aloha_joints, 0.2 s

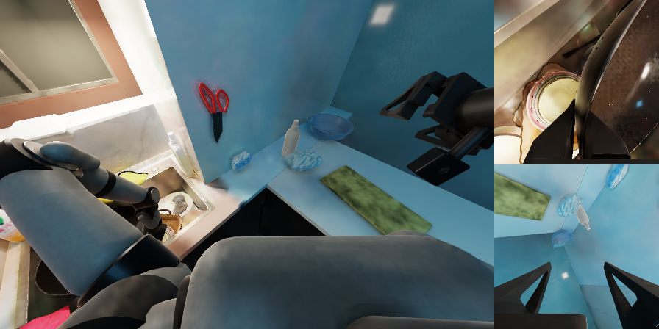R joints 46 69 126 -142 26 -40 -85, 324 -254 441, 79 1 -62, 30 87 39, 89. L joints 57 147 21 -111 -40 -34 -37, 256 464 -58, -29 46 -84, 1 88 47, 6. Torso joints 640. Base. Camera 63 61 591, 70 -1 -72, -1 -100 0
[1.001, 2.569, 0.372, -1.936, -0.702, -0.600, -0.637, 0.07, 0.805, 1.202, 2.203, -2.480, 0.452, -0.702, -1.487, 0.99, 0.640, 0.000, 0.000, 0.000]

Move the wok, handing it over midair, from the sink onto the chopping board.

[0.931, 2.552, 0.324, -2.014, -0.696, -0.618, -0.638, 0.00, 0.805, 1.202, 2.203, -2.480, 0.452, -0.702, -1.487, 0.99, 0.640, 0.000, 0.000, 0.000]
